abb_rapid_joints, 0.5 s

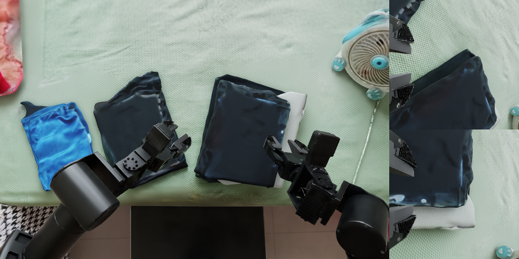R joints 25 -29 -5 -133 -75 52 -52, 334 -267 141, 56 -4 -83, -21 -97 -10, 45. L joints -5 32 -32 -129 33 67 4, 370 38 144, 46 -46 -76, -70 -72 1, 31. Camera 299 -13 871, 11 1 -99, -3 -100 -1
T_ROB_R: MoveAbsJ [25.5,-28.8,-4.8,-133.3,-74.5,51.7,-52.0], vmax, fine, tool0;
T_ROB_R: g_MoveTo 45.4;
T_ROB_L: MoveAbsJ [-5.3,32.3,-32.3,-128.6,32.5,66.9,4.1], vmax, fine, tool0;
T_ROB_L: g_MoveTo 30.9;

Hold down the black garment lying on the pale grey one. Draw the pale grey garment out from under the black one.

T_ROB_R: MoveAbsJ [28.6,-29.1,-10.2,-130.2,-74.3,49.0,-47.8], vmax, fine, tool0;
T_ROB_R: g_MoveTo 45.5;
T_ROB_L: MoveAbsJ [-12.4,26.0,-41.6,-122.8,29.1,66.8,3.8], vmax, fine, tool0;
T_ROB_L: g_MoveTo 31.2;
